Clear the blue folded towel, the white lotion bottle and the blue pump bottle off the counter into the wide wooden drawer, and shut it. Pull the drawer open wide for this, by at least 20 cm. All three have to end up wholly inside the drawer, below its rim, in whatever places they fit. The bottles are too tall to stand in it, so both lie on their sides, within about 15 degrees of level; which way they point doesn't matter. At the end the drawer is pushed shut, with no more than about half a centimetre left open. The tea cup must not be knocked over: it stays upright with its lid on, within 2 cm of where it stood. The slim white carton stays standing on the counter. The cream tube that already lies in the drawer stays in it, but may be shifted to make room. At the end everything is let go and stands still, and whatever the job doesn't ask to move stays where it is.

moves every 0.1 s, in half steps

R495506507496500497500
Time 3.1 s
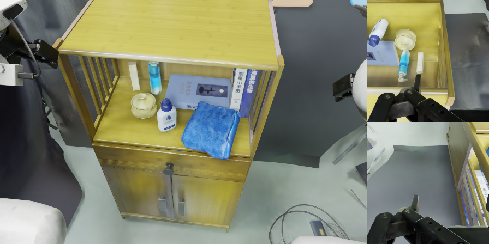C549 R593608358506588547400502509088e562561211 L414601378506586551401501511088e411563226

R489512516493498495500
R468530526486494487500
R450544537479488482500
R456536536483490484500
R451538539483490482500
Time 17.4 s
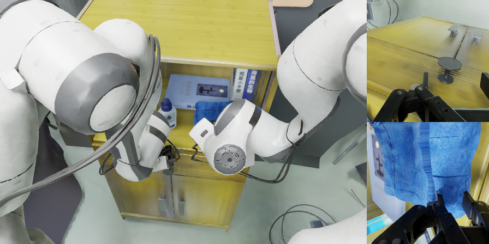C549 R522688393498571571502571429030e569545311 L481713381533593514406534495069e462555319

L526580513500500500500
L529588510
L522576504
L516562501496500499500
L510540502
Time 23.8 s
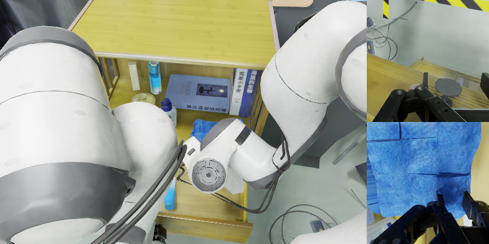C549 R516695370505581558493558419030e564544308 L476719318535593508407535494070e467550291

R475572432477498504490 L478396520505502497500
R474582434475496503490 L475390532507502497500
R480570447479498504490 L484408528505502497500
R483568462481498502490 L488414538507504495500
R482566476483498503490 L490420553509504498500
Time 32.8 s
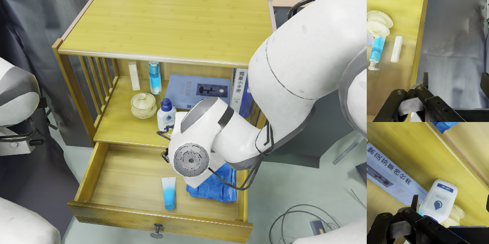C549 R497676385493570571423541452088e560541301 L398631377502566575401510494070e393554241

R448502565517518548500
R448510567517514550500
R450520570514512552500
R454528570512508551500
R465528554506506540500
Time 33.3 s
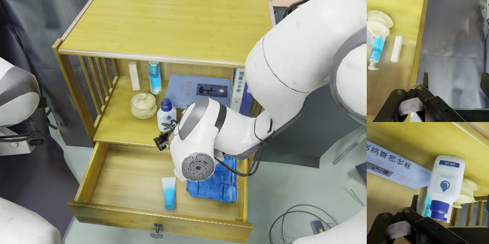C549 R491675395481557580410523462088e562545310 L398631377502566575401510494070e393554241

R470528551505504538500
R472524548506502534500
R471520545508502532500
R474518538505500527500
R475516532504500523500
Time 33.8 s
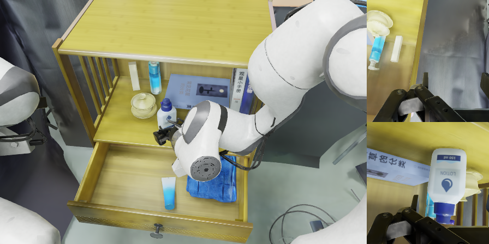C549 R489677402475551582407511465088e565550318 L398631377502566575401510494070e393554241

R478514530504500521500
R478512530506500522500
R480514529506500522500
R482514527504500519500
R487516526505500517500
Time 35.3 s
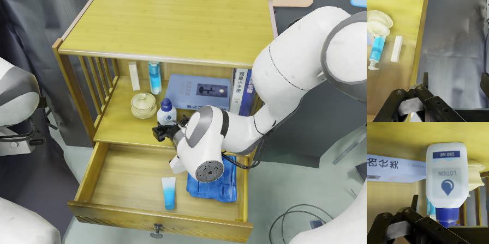C549 R487680408469543584406499466088e569557327 L398631377502566575401510494070e393554241

hold
hold
R502496498
hold
R502498498
R502498498
R502498498
R502498498
R502498498
R502498498
R502498498
R502498498
R502498498
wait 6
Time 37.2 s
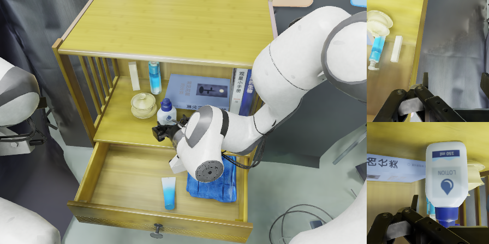C549 R487680408469543585406500465088e569557327 L398631377502566575401510494070e393554241

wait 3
R495510505498498498500
R488522510496498497500
R479528533
R467532553498496498500
R462536570
R461544574
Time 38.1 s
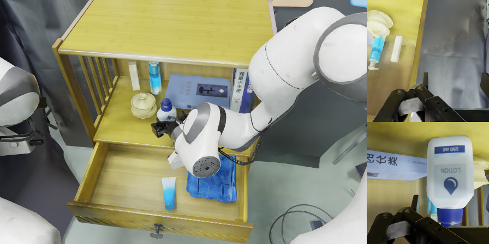C549 R485680413469542585406500466088e568559329 L398631377502566575401510494070e393554241

R468546557496496499500
R477542546
R480538537496498499500
R484532528
R484528519
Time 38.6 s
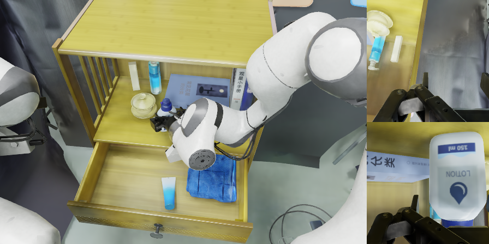C549 R484683420470541586406499467088e569564334 L398631377502566575401510494070e393554241

R485526513496496497500
R486524511496496497500
R486524509497494495460
R488522508496496497460
R493516507496498497460
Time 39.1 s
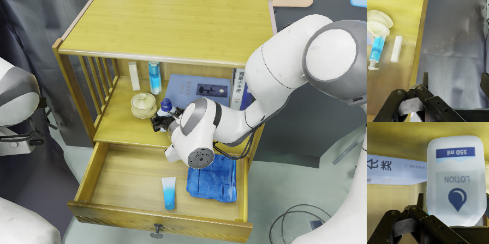C549 R482685421469542585406500466073e569566335 L398631377502566575401510494070e393554241

R495510503498498500460
R498506500498498500460
R500506498498500500460e490496498
R501504496498500500460e491496496
R503504496
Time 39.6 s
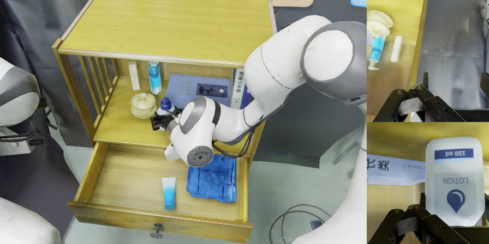C549 R481685422468542585406500465070e568567336 L398631377502566575401510494070e393554241

R506498491
R511492488
R511480488
R511466488
R508462491
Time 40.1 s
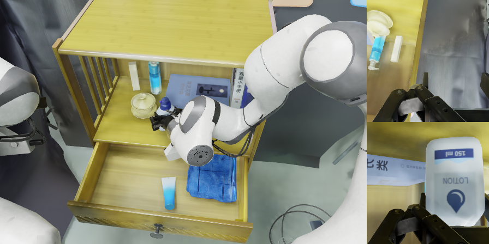C549 R481685422467543584407500464070e568567336 L398631377502566575401510494070e393554241

R507458497
R508458500
R510458502
R510460502
R510462502
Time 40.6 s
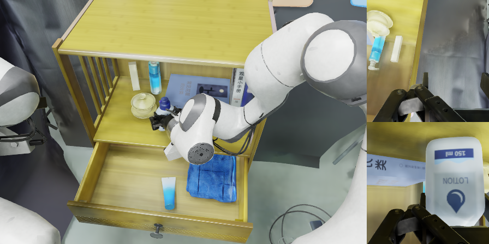C549 R480684421467544583407500463070e568566335 L398631377502566575401510494070e393554241

R510462500
R510462500
R508464500
R507472495
R505484493
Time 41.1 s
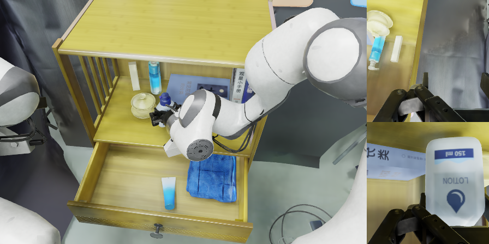C549 R481680422468543584406500465070e568563333 L398631377502566575401510494070e393554241

R506496491
R505502495
R502504498
R502504502
R499502504
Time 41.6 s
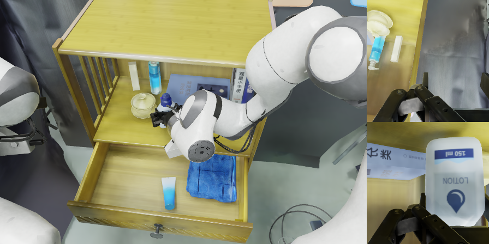C549 R482679421468544584406500465070e568562332 L398631377502566575401510494070e393554241

R497502504
R497502504
R497502504
R497502504
R497502504
R497504504
R498504502
R498504502
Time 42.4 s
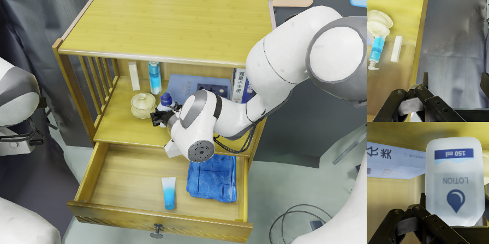C549 R482679421469543585406500465070e568562332 L398631377502566575401510494070e393554241

R498504502
R498502502
hold
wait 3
R499500496497500495490
R501500486496498491490
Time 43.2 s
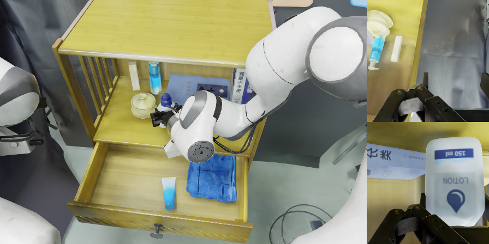C549 R482679421469543585406500465070e568562332 L398631377502566575401510494070e393554241

R499506465484500487490
R497514444472500484490
R491514423463500480490
R485508409459500480490
R488496428471500484490
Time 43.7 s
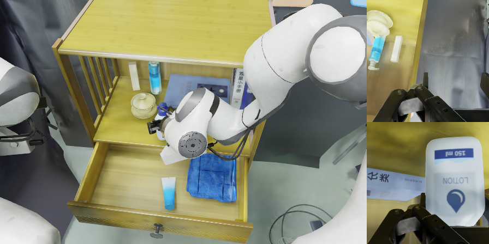C549 R480685411474561575406501466070e566560331 L398631377502566575401510494070e393554241

R484492426470498486490
R488498416467498483490
R495498430472500486490
R492506427470500486490
R487514422466498487490
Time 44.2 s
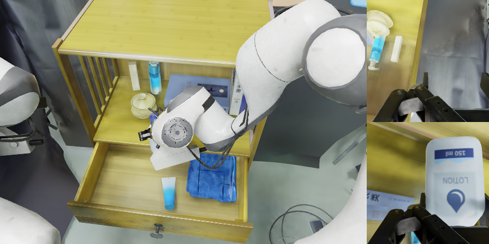C549 R475687398478576561406500467070e563558328 L398631377502566575401510494070e393554241

R492512437474498489490
R488524438472498488490
R486536436467500490490
R487536442469500490490
R485552442469500492490
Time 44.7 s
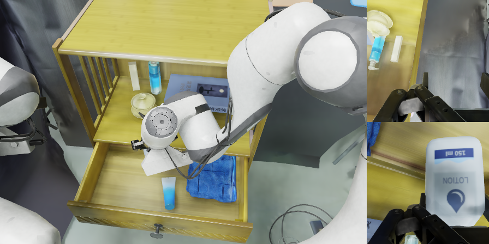C549 R472692388484588546405499467070e561559328 L398631377502566575401510494070e393554241

R487566440467500491490
R489572443467502491490
R487580440463502491490
R483582442461504490490
R481566453467502491490
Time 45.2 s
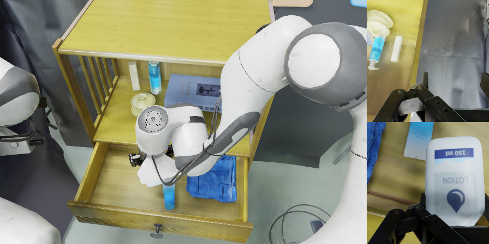C549 R471705377489596526405497470070e560566334 L398631377502566575401510494070e393554241

R476560455465504491490
R475558452461506490490e486558538
R471550451457508490490
R467542453453508489490
R464536456451508488490
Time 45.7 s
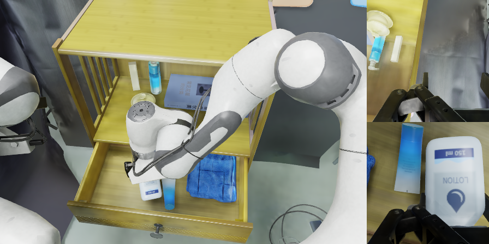C549 R469713368496600502403497476070e559576341 L398631377502566575401510494070e393554241

R459532457449508488490
R461530458447510490490
R462530456447510490490
R460536453445512487490
R457540451443512487490
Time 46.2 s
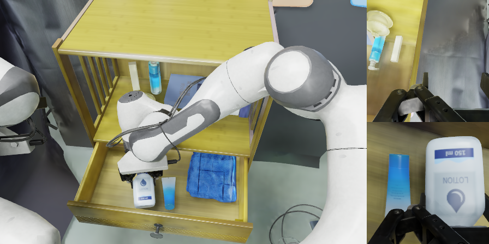C549 R465718362504596472401499484070e557589347 L398631377502566575401510494070e393554241

R461550462457508491490
R466556475473504495490e447572508
R475554483484500497490e453552501
R486548489491498496490
R489536492493498496490
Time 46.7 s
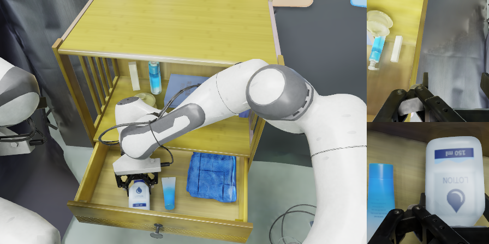C549 R461727359504591460401499487070e552601349 L398631377502566575401510494070e393554241

R493526495494498497490
R495522493
R500520490
R503520486
R503520484496500497490
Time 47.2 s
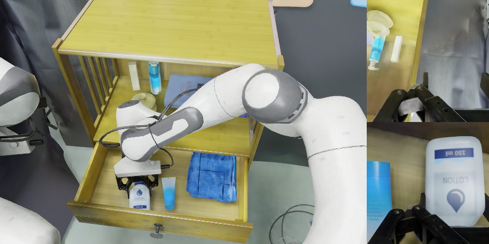C549 R461730358505591458401499487070e551604349 L398631377502566575401510494070e393554241

R501516486
R498512487
R496508491
R494506491
R493506493
R493506493
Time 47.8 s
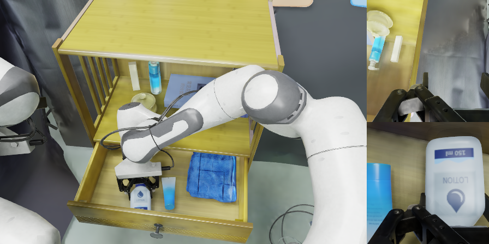C549 R462732357505590458401500488070e551604349 L398631377502566575401510494070e393554241

R495504493
R497500495
R499498496
R501496496
R503494496
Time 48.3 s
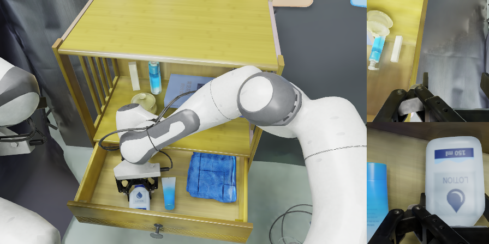C549 R461733357505590457401500488070e549605349 L398631377502566575401510494070e393554241

R503494496
R503494496
R503496496
R505498497
R505498495
R505498495
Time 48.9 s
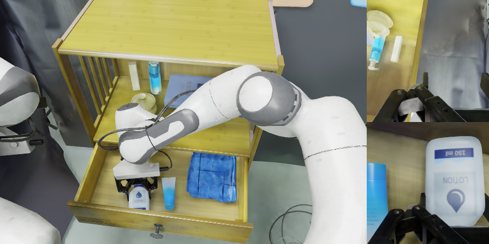C549 R460732357505590458401500488070e549604349 L398631377502566575401510494070e393554241

R505498495498500498517
R505500497498500498517
R505500497498500500517
R504500501500498498511
R512490500
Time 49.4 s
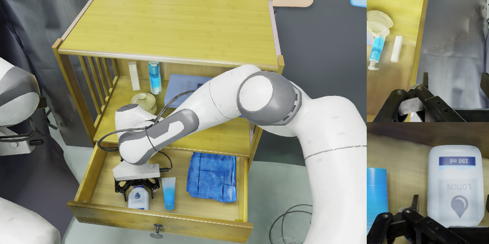C549 R461732356506590457401500487087e549603349 L398631377502566575401510494070e393554241

R519480498502502498500
R521450488
R520424480
R507392475503514507480
R499374475504522511480
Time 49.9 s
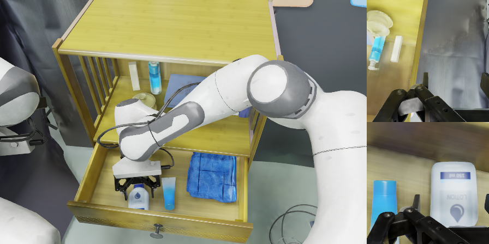C549 R462721352504590457401499488080e553595348 L398631377502566575401510494070e393554241

R496390491507530518482
R496414507510536522491e571416479
R496440520509540526500e571436481
R495456524509544528500
R493460527509544528500
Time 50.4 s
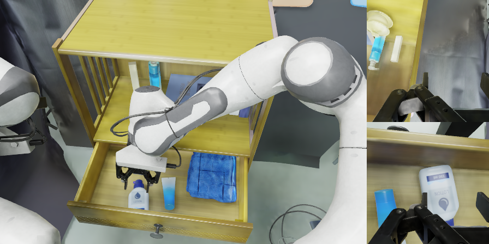C549 R461708355483591463402485509066e565582345 L398631377502566575401510494070e393554241

R488460528508546530500
R488456530510546531500
R486454532510546531500
R485450536514544531500
R484446542517544530500
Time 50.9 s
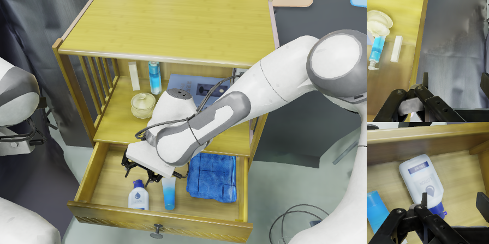C549 R460703360457587477412466533066e574578343 L398631377502566575401510494070e393554241

R486442552523540529500
R490440561529534526500
R489438575537526521500
R488436583542520516500
R483446564533512510500
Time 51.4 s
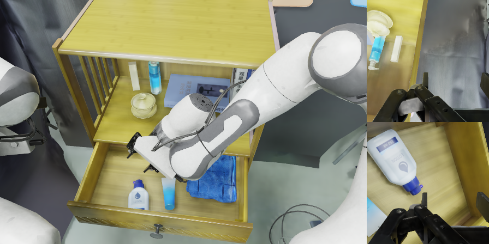C549 R460695373443582502426447540066e572571339 L398631377502566575401510494070e393554241

R481446566536504505500
R480444571542498504500
R483456558534498503500
R480456561535492499500
R476454569538490495500
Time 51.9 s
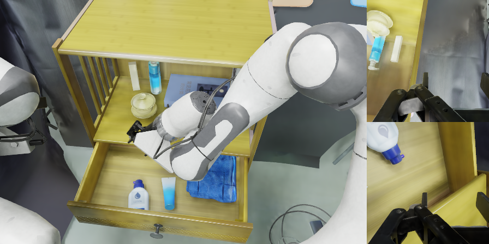C549 R460688384443580520425439528066e561563332 L398631377502566575401510494070e393554241

R478454581544486492500
R477456583547482489500
R474460582547480487500
R472464582547480487500
R473472584548482485500
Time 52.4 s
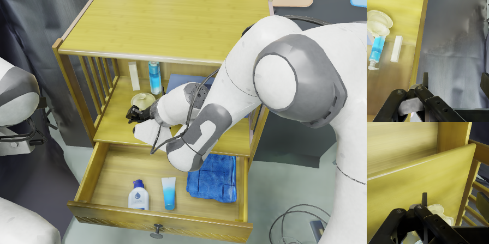C549 R460679401447575539419441503066e547559325 L398631377502566575401510494070e393554241

R475482585546482485500
R479490586545482480500e426532492
R483496588543484478500
R481510566532486484500
R483520566530488483500
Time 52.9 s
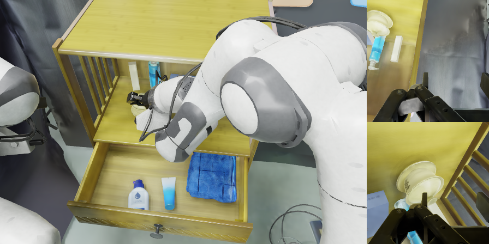C549 R461671417453568556413453485066e536560319 L398631377502566575401510494070e393554241

R485526575532488480500
R485532566528490481500
R482534572529492479500
R483534578531492478500
R482534572529492479500
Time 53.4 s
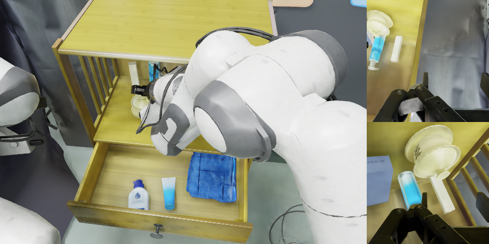C549 R465668431460563567409466478066e528565318 L398631377502566575401510494070e393554241

R485538578529492477500
R488540583532494474500
R487542575527494475500
R486542573527494475500
R483544568525492476500
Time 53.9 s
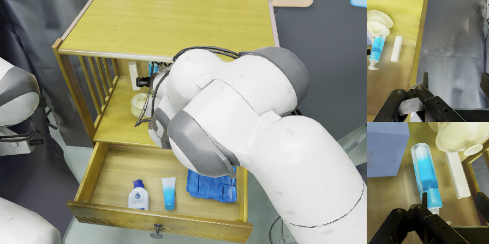C549 R469667445470556577405481476066e519574317 L398631377502566575401510494070e393554241

R485544564523492476500
R481546547518492479500
R480546539516492483500
R478548530513492484500
R478548528511492486500
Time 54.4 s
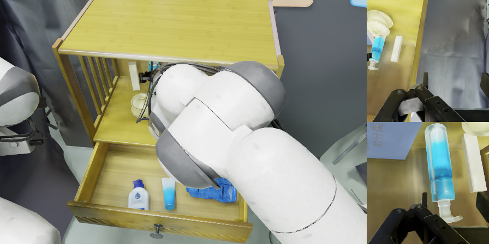C549 R472666453475550583403491476066e513581317 L398631377502566575401510494070e393554241

R479548524511492486500
R480548520509492485500
R477550512507492487500
R478552510504492489500
R480552508504494489500
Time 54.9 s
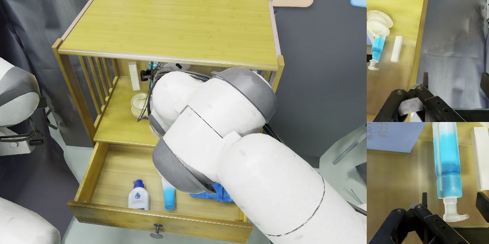C549 R473666457477547585403495477066e511585318 L398631377502566575401510494070e393554241

R484552511504494489500
R480554506502494490500
R477554502502492490500
R476554499500492492500
R474554497500492492500
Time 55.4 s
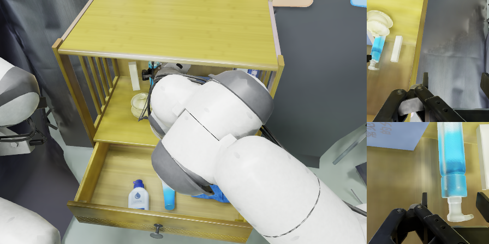C549 R474666458478546586403496477066e510587318 L398631377502566575401510494070e393554241

R474552497500492492500
R474552497500492492500
R478550498500492492500
R484542497499494494500
R492528498
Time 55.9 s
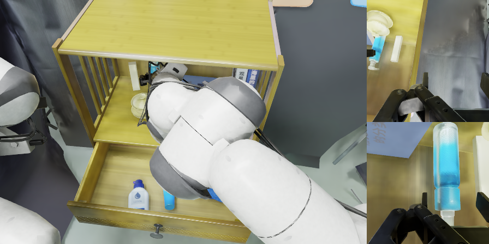C549 R471672458478547585403500475066e509591318 L398631377502566575401510494070e393554241

R498512502
hold
R502492502
R504492501
R504496499
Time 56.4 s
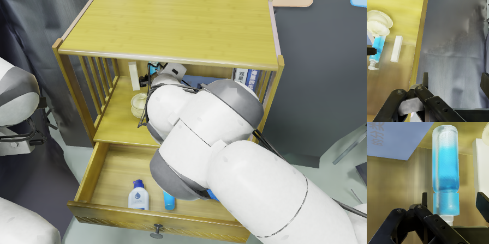C549 R471673459477547585403501474066e509593319 L398631377502566575401510494070e393554241

R503498496
R501498494
R499498494
R499496494
R501496496
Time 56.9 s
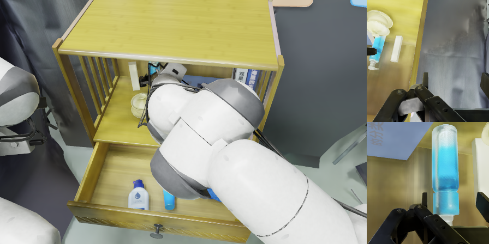C549 R470672459477546585404500474066e509593319 L398631377502566575401510494070e393554241

R503498496
R505500497
R505504495
R505504495
R503504496
